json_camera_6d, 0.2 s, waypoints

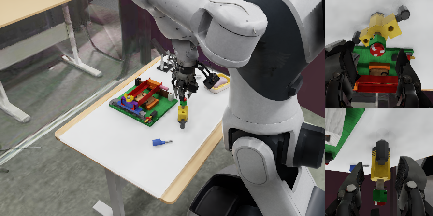R 89 -50 1338, -4 98 18, 100 4 0, 46. L 95 -55 1221, 3 77 64, -54 55 -64, 54. Camera 883, 0 -77 -64
{"right": {"position": [0.089, -0.050, 1.338], "rotation": [0.007, -0.176, 0.984, 0.999, 0.040, 0.000], "gripper": 0.046}, "left": {"position": [0.095, -0.055, 1.221], "rotation": [0.844, 0.323, -0.428, -0.535, 0.551, -0.640], "gripper": 0.054}}

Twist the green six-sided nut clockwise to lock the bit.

{"right": {"position": [0.090, -0.043, 1.337], "rotation": [0.042, -0.168, 0.985, 0.999, 0.033, -0.037], "gripper": 0.047}, "left": {"position": [0.095, -0.055, 1.221], "rotation": [0.844, 0.324, -0.428, -0.536, 0.551, -0.640], "gripper": 0.055}}
